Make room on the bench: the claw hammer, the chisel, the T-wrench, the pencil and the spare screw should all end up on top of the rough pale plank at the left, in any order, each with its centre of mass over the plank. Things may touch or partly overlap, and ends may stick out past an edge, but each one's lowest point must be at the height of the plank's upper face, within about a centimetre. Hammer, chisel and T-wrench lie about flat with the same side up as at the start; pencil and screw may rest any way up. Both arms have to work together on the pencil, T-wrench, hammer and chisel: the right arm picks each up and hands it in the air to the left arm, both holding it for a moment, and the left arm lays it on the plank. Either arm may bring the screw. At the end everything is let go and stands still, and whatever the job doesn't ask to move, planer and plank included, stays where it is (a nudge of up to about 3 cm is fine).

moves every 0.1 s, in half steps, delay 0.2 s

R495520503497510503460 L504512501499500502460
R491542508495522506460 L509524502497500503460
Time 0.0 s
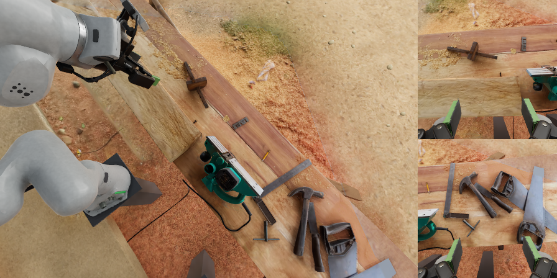C573 R572620197536588530563501422087e448577114 L458618337540586532562501422087e352577228

R483576515492546514460 L519548502496500505460
R481600518488566518462 L527564504494500508460
R481610518487582523478 L539588506491498511475
R483612517489590527485 L547602505487498516483
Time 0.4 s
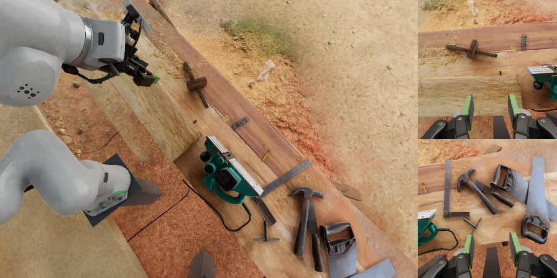C573 R568629199535591521548501413047e447575118 L458623337538587531562501422044e354574230

R488604518493592531500 L555616506484498520500
R488596521498594534500 L560624505480498522500
R488590524502594535500 L563628505477498525500
R489582527507594536500 L566628504476498527500
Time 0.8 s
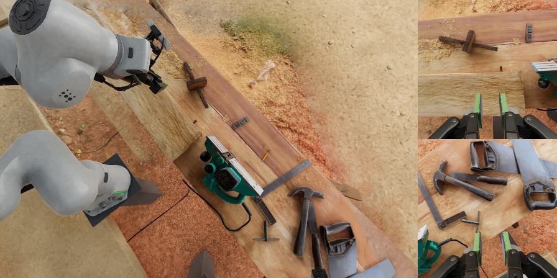C573 R565646200528596501504500400032e449568132 L463639338529592525563502422027e362565237

R486578530510594536500 L567624506475496528500
R485578529512594536500 L569622507473496527500
R483578530518594532500 L569624510473496527500
R485580531520594529500 L569626510473496527500
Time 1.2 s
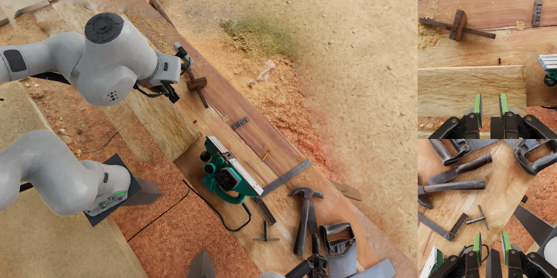C573 R562659203510599496457501410032e458560144 L469659339515598514563502423027e379554253

R485584531523594526500 L566622507476496524500
R485590529525594523500 L565618506478496521500
R481598526526594519500 L559608504482496516500
R480604525527594514500 L553598504484496513500
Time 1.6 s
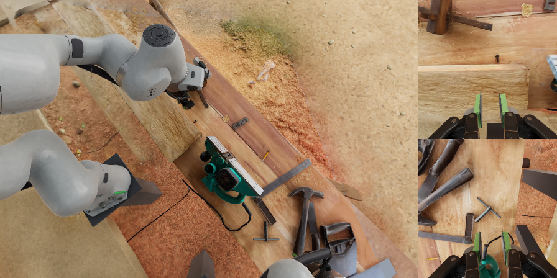C573 R559672208496600507420501440032e467555151 L475678340501600502564501423027e399550270

R480610525525588510500 L546584501488496511500
R477612525524582509500 L541572500491496508500
R478602524516562505500 L532558498493496505500
R482592522509542505500 L528550497
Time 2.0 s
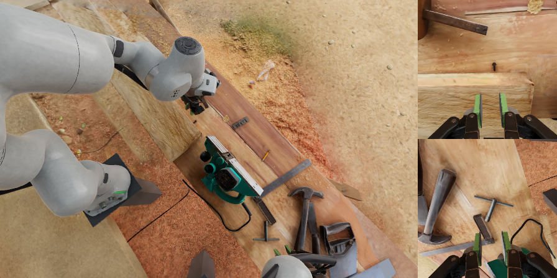C573 R557689212498596526401502487032e480552155 L480694341493600495564501423027e415553284

R490560515503522505500 L521530496
R498534512502510504500 L517512495
R507512511 L515500494
R511498512 L515492494
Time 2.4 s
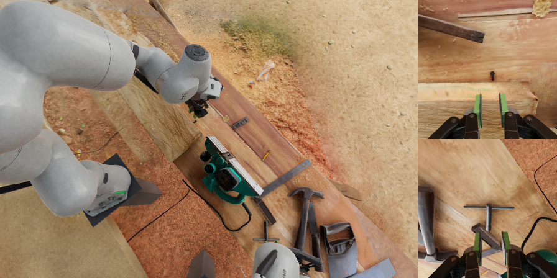C573 R554699213499596527400499501032e490550158 L482700341491599493564501423027e420556289

R508494509 L513492493
R507494508 L513494493
R503496505 L511494493
R503498503 L507496495
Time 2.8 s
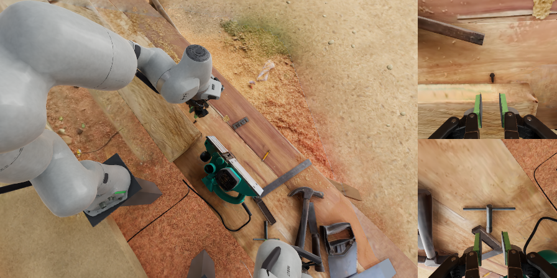C573 R555699214500596528400499501032e493550160 L482700341492599494565501424027e421556289

L503496497
hold
hold
hold
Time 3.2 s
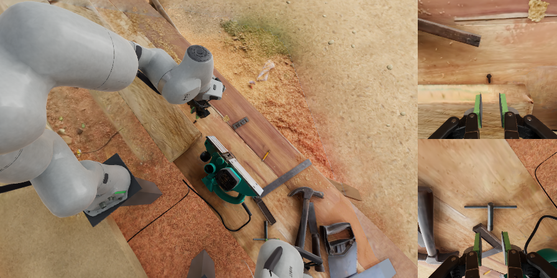C573 R555699214500596529400500501032e493550159 L484700340492599493565500424027e421556289

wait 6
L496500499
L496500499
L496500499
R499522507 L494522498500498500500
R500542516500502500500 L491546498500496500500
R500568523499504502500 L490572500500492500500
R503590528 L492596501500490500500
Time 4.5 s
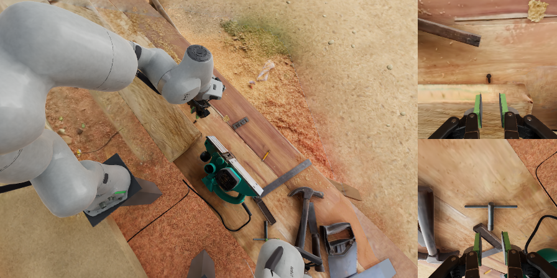C573 R555699214501595530400501502032e496550162 L483700340492600494565500424027e421556289

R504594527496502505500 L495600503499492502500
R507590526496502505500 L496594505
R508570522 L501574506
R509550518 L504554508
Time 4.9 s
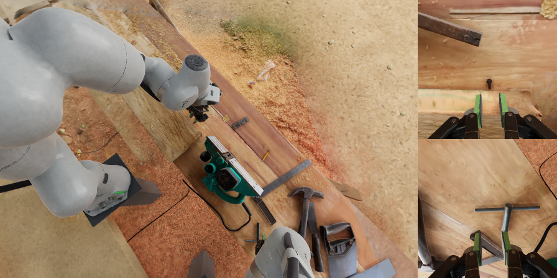C573 R554710217502595530400501503032e509553170 L481711339492599493568500427027e425559293

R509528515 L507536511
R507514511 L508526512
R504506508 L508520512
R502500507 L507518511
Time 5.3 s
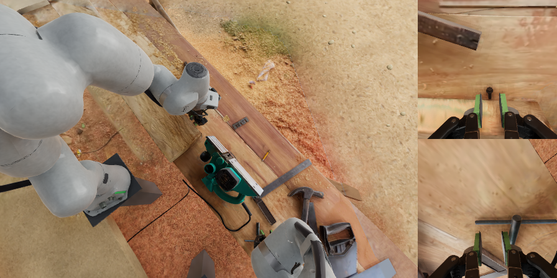C573 R555717219500596529400499504032e519557177 L481716338492599493568500427027e429561296

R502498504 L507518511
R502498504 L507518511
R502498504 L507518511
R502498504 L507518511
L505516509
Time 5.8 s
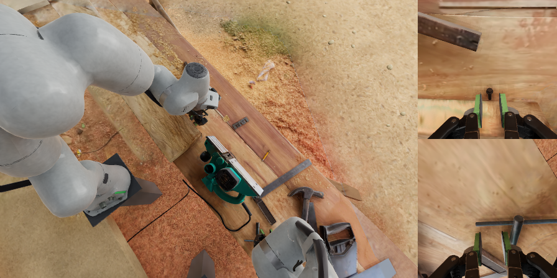C573 R555717219500596529400499504032e520557177 L481717338492599493569500427027e429562296

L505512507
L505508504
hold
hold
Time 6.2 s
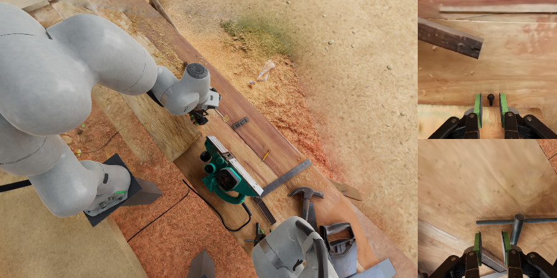C573 R555717220501596529400500504032e520557177 L482719340492599493569500427027e431563298

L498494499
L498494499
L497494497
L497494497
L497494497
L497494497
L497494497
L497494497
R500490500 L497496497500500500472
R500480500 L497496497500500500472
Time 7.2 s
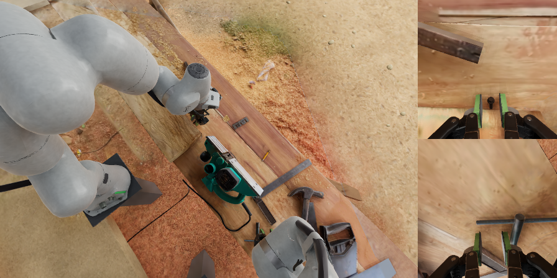C573 R555717220501596529400500504032e520557177 L482719340492599493569500427027e431563298

R498466499 L495498496500500500474
R494452498 L495500496500500500490
R478448492 L495500496500500500490
R459448487 L498500499500500500490
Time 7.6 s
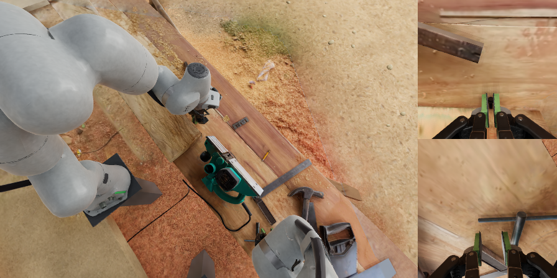C573 R557715221501596529400500505032e517556176 L482719340492599493569500427010e431563298

R444462483500496500500 L500478500
R437476480 L502456501
R443496482 L493414502
R453512485 L485380503
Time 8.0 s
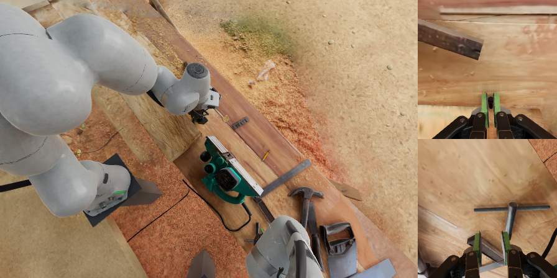C573 R552711220502596528400501503032e512554174 L482717340493599493569500427010e429561296

R472520487 L453360516
R488528490 L421354528
R495528493 L378378546
R501528498 L347404559
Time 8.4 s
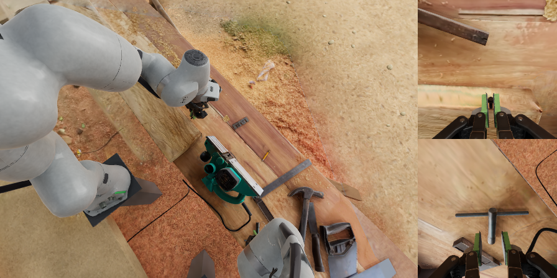C573 R546713218502596529400500504032e511554174 L479699342492599493570500428010e419556288

R506524499 L327442568
R507518501 L319468575502506501490
R507514501 L319492575503508503490
R506512499 L322506577502508504490
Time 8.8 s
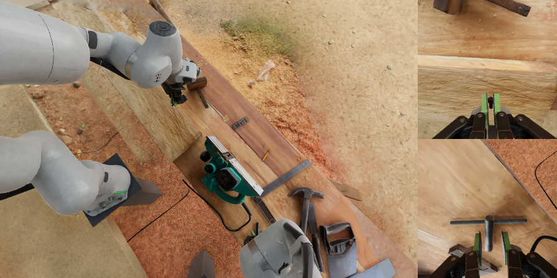C573 R546716218501596529400500503032e514555176 L455687351494600492571498429010e404551280

R506508499 L328520577502508504490
R504506498 L335530580503506503490
R504504498 L352540576503506503490
R503504500 L364550573503508505490
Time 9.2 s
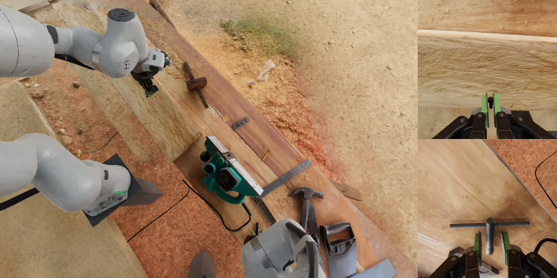C573 R546717218501596529400500504032e515556177 L429688360495600492571498429010e398550279

R503504500 L389560564502508507490
R503504500 L409568558501508508490
L441568545501508508490
L464564538501508508490
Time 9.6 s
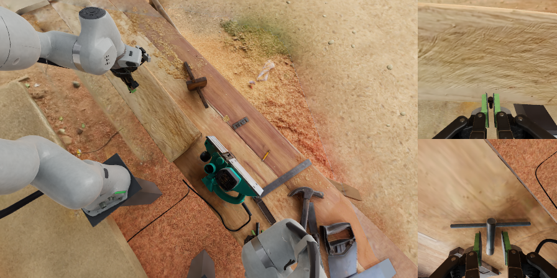C573 R546717218501596529400500503032e516556177 L411694367496600493571498429010e398551284

L481548533501506506490
L488536531499506504490
L492522529500506503490
L493512531
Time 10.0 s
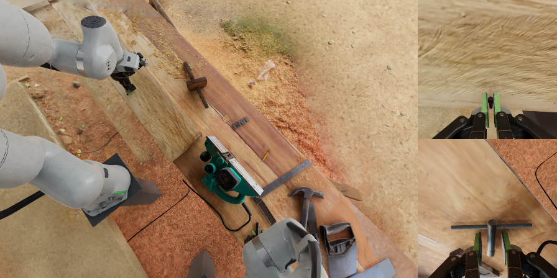C573 R547717218501596529400500503032e516557178 L408702368494600493570499429010e400553290

L495508529
L496508527
L494508526
L496508525
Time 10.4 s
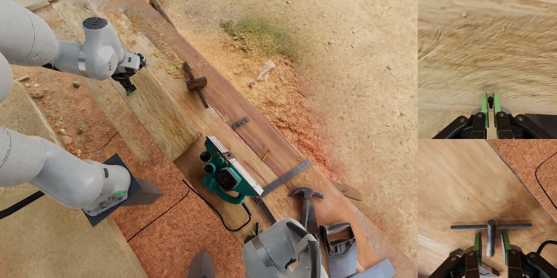C573 R546717218501596529400500503032e516557178 L408702368493600493570499429010e401553292

L495510522
L495510516
L497508510
L499504504
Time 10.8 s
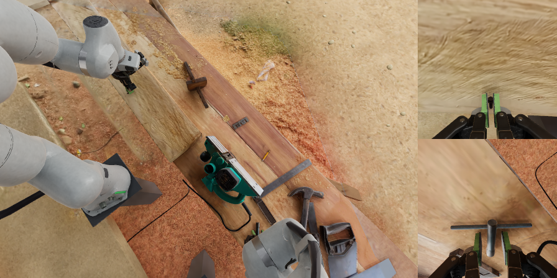C573 R546717218501596529400500503032e516557178 L407703371493600493568500427010e402554294

hold
L503496497
L501494496
L501494496
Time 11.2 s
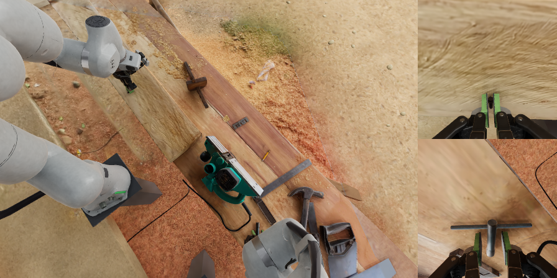C573 R546717218501596529400500503032e516557178 L407704372492599493568500427010e403554296

L501494496
L501494496
L501494496
L501494496
L501494496
L501496496
L501498493
L499500492
L499500494
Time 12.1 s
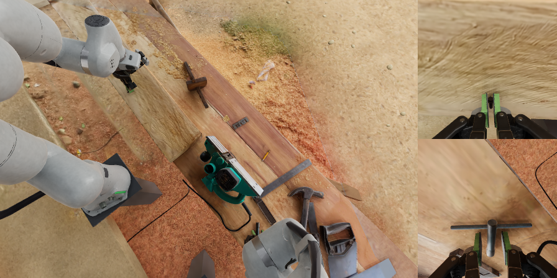C573 R546717218501596529400500503032e516557178 L407703372493600494568500427010e403554295

hold
hold
hold
hold
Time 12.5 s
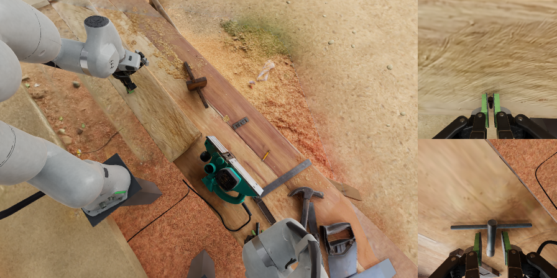C573 R546717218501596529400500503032e516557178 L407703372493600493568500427010e403554295

R500498500500498500468 L500500500500500500536
R500498500500498500468 L500500500500500500536
R500498500500498500470 L502480504500500500536
R500498500500498500486 L505458507500500500524
R500498500500498500487 L517440498499498502510
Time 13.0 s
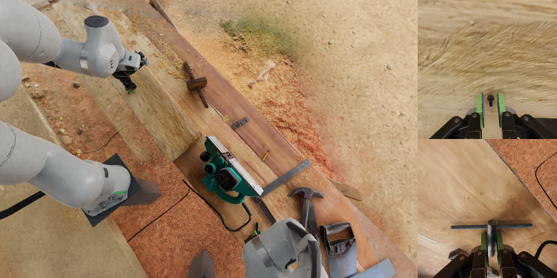C573 R546717218501596529400500503013e516557178 L407703372493600493568500427034e402554293

R500498500500498500487 L530426491
R500482500500498500487 L558422467499488504500
R498464499 L582424443498480506500
R496434499 L609426416498468509500
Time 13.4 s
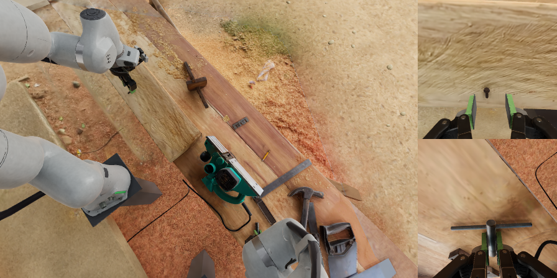C573 R547717219501596529400500502013e515556177 L411695370494600492570498428045e399552287

R491406498 L624430397497460510500
R482378516503496500490 L630432387494450511500
R476360530504490501490 L633432383492442509500
R469354547503478500490 L635434383491436508500
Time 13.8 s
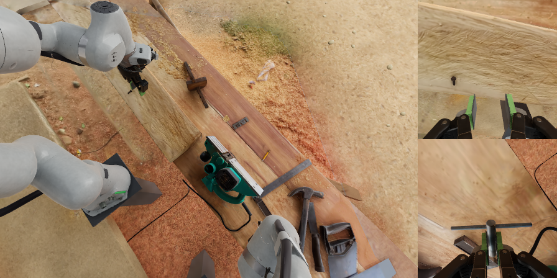C573 R548708222499596528400499499013e504553169 L428684357493599488582499443045e396550275

R469356560501470498490 L635438383489432507500
R471368571501462498490 L637440384489428504500
R471380584498456499490 L639440386487424503500
R470392601499452502490 L640438387487424503500
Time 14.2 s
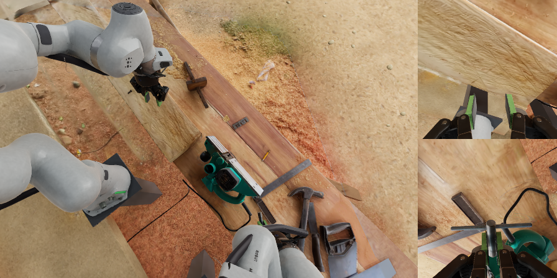C573 R544686232496596529401501483013e483551155 L449674338496598480597499474045e393550266

R467400614497450503490 L642438388485424503500
R464414620498452506490 L643440387486426501500
R460426622498454506490 L643442387486428501500
R457444620498458506490 L644444385487432500500
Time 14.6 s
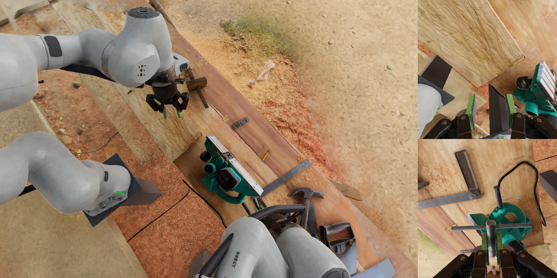C573 R538669246490596527409503458013e475552150 L470666320505596473599499514045e391550260

R455462616497462507490 L645446384488434498500
R455478603497470507490 L647450385490440497500
R459488593497476510490 L649454386493446497500
R464498576497484510490 L638462393493456497500
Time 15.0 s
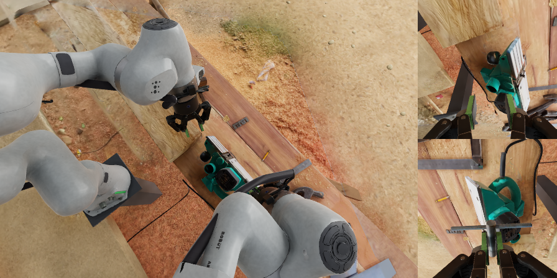C573 R531660261487596525419504441013e478552154 L491658301516594470589500546045e390551257

R470500566495492509490 L633468399494466498500
R481504546497496507490 L617484412494478498500
R489504532497500507490 L610496424496488499500
R497504523498502506490 L588526445494494501500
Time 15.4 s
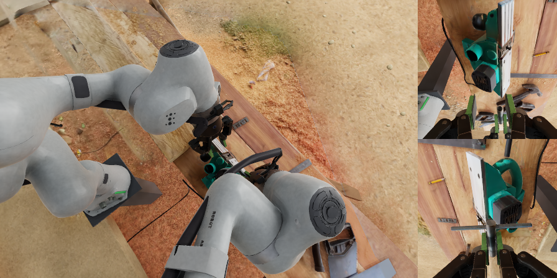C573 R526659269484596523424503436013e483551157 L508652285523594473579498562045e391551255

R501504518498502506490 L574550459492496501500
R501502518498502506490 L555560473492496501500
R501502518498502506490 L544560481492496501500
R500504516498502506490 L535542485494496501500
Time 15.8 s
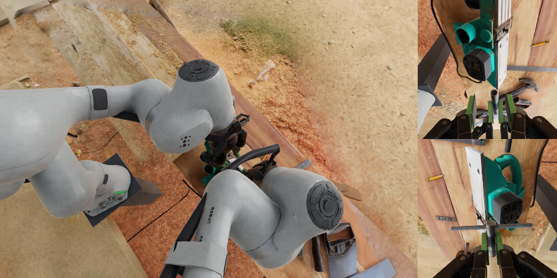C573 R525659270483596523424502435013e484551159 L516656279524594474578498563045e396551257

R498504512 L530524485
R499504507 L525510484
L523504485
L523502485
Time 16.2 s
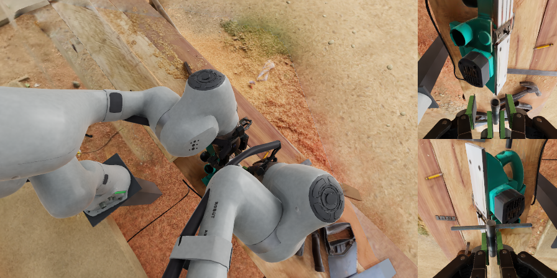C573 R525660273481596523423500436013e486551160 L517661279523594473577499564045e400550260

R502496494 L520502488
R502496494 L516504493
R502496494 L511504499
R501496493 L506502502
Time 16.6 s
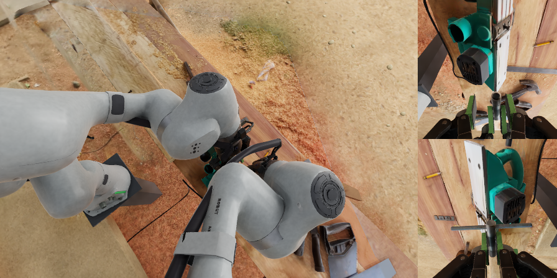C573 R525660273480595522423499436013e488551161 L520661277524593473577499564045e401550261

R499496494
R499496494
R499496494 L496498502
R499496494 L496498499
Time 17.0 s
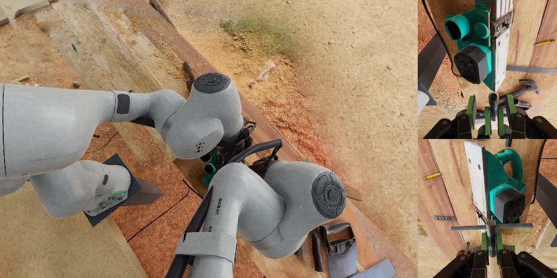C573 R525660273480595522423499436013e488551161 L521661277524593472576500565045e403550262

R499498494 L496498499
R499500494 L496498499
R501502496 L496498499
R500504497 L496498502
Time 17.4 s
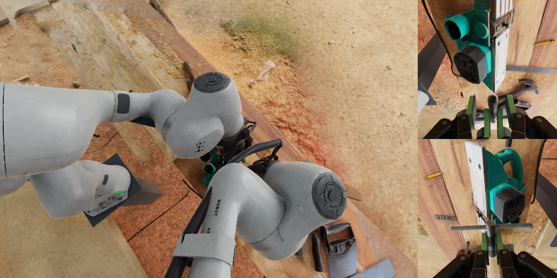C573 R525659273481596522423500436013e487551161 L521661277524593472576500564045e403550262

R500504497 L496498502
L496498502
L496498499
L496498499
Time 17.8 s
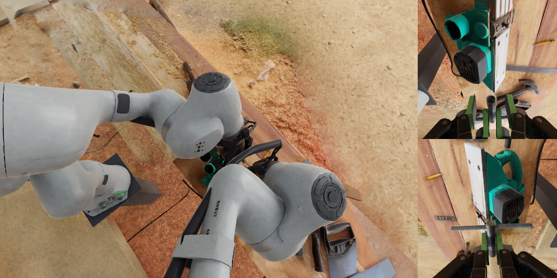C573 R525660272481596522423499436013e487551160 L521661277524593472576500565045e403550262

L496498499
L496498499
L496498499500500500460
L496500499500500500460
L494500501500500500460
